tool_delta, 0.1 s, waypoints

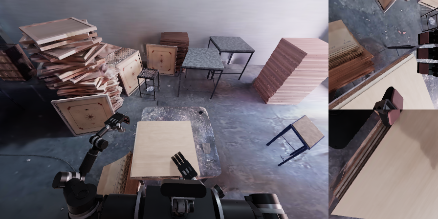R 168 1256 386, -81 58 12, 27 19 94, 117, tips -39 83 167, 67 209 226, 63 236 201, 63 256 169. L -372 1068 735, 92 39 5, 22 -41 -88, 80, tips -28 -96 160, -7 -179 186, -13 -203 163, -13 -221 132. Camera 1344, 1 74 67, 100 -1 0

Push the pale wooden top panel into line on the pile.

R512492481500500500500t500500500i500500500 L500500500500501500501t500500500i500500500m500500500r501499501
